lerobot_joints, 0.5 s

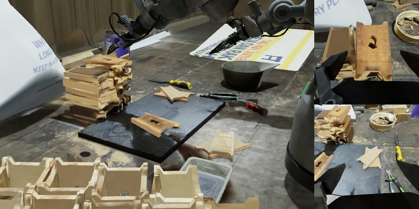R joints -91 68 23 116 19 -27 7, 425 -212 248, 82 11 -56, 14 -99 1, 101. L joints 16 -83 30 -56 -69 22 -44, 744 16 254, 76 -1 -65, 0 -100 1, 101. Camera -52 1023 551, 47 -79 -38, -86 -51 0
{"right_j1.pos": -91.0, "right_j2.pos": 68.3, "right_j3.pos": 22.9, "right_j4.pos": 116.0, "right_j5.pos": 19.4, "right_j6.pos": -26.7, "right_j7.pos": 7.3, "right_grip.pos": 100, "left_j1.pos": 15.8, "left_j2.pos": -82.8, "left_j3.pos": 29.7, "left_j4.pos": -56.2, "left_j5.pos": -69.1, "left_j6.pos": 22.3, "left_j7.pos": -43.5, "left_grip.pos": 100}

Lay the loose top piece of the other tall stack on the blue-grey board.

{"right_j1.pos": -91.0, "right_j2.pos": 68.3, "right_j3.pos": 22.9, "right_j4.pos": 116.0, "right_j5.pos": 19.4, "right_j6.pos": -26.7, "right_j7.pos": 7.3, "right_grip.pos": 100, "left_j1.pos": 13.0, "left_j2.pos": -88.0, "left_j3.pos": 31.9, "left_j4.pos": -41.4, "left_j5.pos": -66.7, "left_j6.pos": 17.8, "left_j7.pos": -35.2, "left_grip.pos": 100}
